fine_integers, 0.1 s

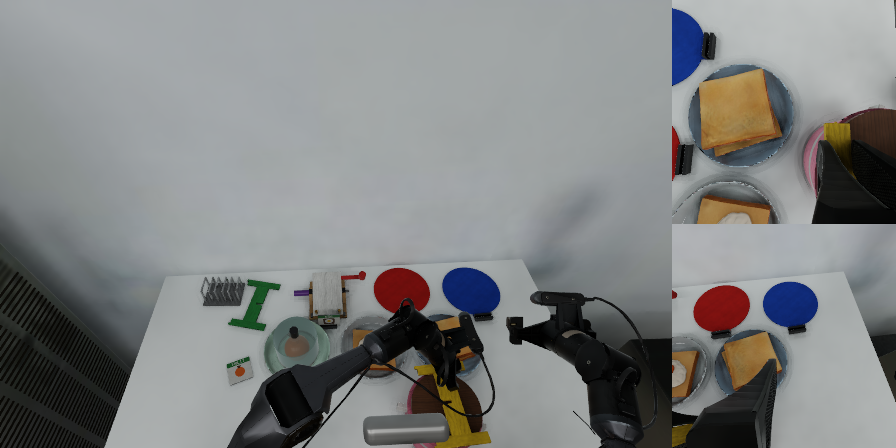R 262 -364 266, 70 -9 -70, -11 -99 1, 99. L 227 -200 164, 1 -51 -86, -100 -5 1, 19. Camera -101 59 959, 70 -2 -71, -5 -100 -2
26209,-36427,26555,28497,-1581,11867,9876,22699,-19978,16374,19737,-18689,5249,1932

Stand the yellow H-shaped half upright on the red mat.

26292,-36473,26346,28566,-1597,11764,9980,22798,-19670,17177,19849,-18661,5323,0
